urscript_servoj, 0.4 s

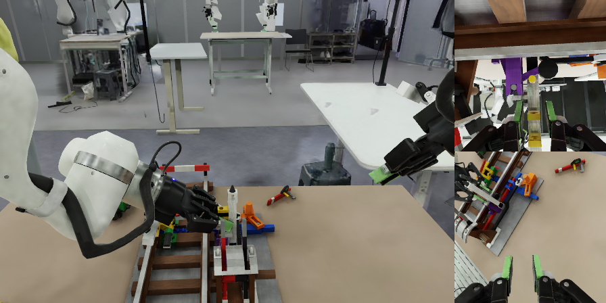R joints 3 -29 -10 -142 42 117 -54, 442 -317 240, 21 65 -73, 57 -69 -45, 25. L joints -58 9 29 -127 -92 130 -50, 482 -24 111, 6 -86 -51, 100 7 0, 29. Camera -108 -34 557, 90 1 -43, 1 -100 -1
servoj([0.0490, -0.5049, -0.1685, -2.4756, 0.7304, 2.0385, -0.9393]) # right
rq_move(179) # right
servoj([-1.0046, 0.1532, 0.5124, -2.2153, -1.6116, 2.2603, -0.8741]) # left
rq_move(167) # left

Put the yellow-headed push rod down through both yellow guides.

rq_move(181) # right
servoj([-0.9763, 0.0695, 0.5304, -2.2668, -1.5309, 2.2510, -0.9008]) # left
